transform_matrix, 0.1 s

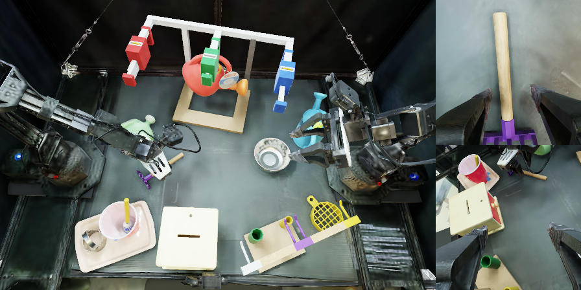R -49 -174 318, 4 86 -51, 91 -24 -33, 62. L 10 171 37, 16 -21 -97, -78 -63 1, 41. Camera -317 -1 840, 45 -1 -89, 2 -100 2
right matrix: 0.409 0.912 0.040 -0.049 0.455 -0.242 0.857 -0.174 0.791 -0.332 -0.514 0.318; gripper: 0.062
left matrix: 0.607 -0.779 0.156 0.010 -0.751 -0.627 -0.207 0.171 0.259 0.009 -0.966 0.037; gripper: 0.041

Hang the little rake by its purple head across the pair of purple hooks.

right matrix: 0.409 0.912 0.040 -0.049 0.456 -0.242 0.856 -0.174 0.790 -0.332 -0.515 0.318
left matrix: 0.616 -0.772 0.156 0.014 -0.749 -0.635 -0.190 0.175 0.246 0.000 -0.969 0.023; gripper: 0.040
